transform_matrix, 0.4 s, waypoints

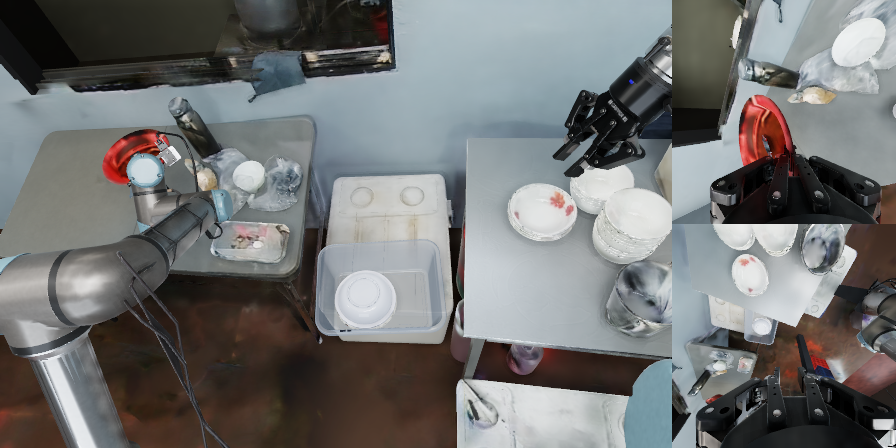R 491 -233 470, -17 51 -85, -95 -31 0, 32. L 758 748 144, 53 50 -69, -47 -50 -73, 4. Camera -7 -6 1072, 53 18 -83, 9 -98 -16
right matrix: 0.264 -0.950 -0.165 0.491 -0.804 -0.311 0.507 -0.233 -0.533 -0.001 -0.846 0.470; gripper: 0.032
left matrix: 0.705 -0.475 0.527 0.758 -0.709 -0.498 0.500 0.748 0.025 -0.726 -0.688 0.144; gripper: 0.004

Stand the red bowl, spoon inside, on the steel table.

right matrix: 0.263 -0.951 -0.163 0.491 -0.804 -0.309 0.507 -0.233 -0.533 -0.002 -0.846 0.470
left matrix: 0.475 -0.597 0.647 0.802 -0.880 -0.342 0.330 0.512 0.024 -0.726 -0.688 0.134; gripper: 0.000
